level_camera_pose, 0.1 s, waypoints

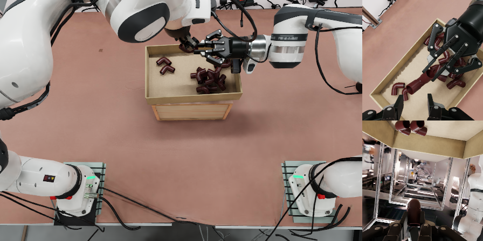R 42 645 482, -100 -1 -1, 1 14 -99, 22. L -9 583 464, 10 95 28, 70 13 -70, 41. Camera 1047, -2 95 32, 100 2 0
R510661371400499499501514401022 L498646366510595528570513430041

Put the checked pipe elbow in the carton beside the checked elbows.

R511661370400500500500523403000 L497645366510595529570514430041
